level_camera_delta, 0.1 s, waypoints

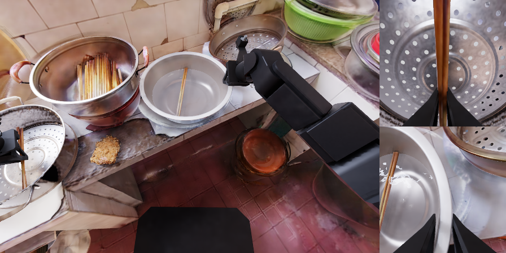R 135 427 434, -30 83 46, 95 23 20, 22. L -498 483 173, -2 100 4, 87 0 49, 10. Base. Camera 520, 0 86 50, 100 0 0

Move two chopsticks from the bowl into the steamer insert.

R500500499499501499497 L499506506500500500496 B500500500
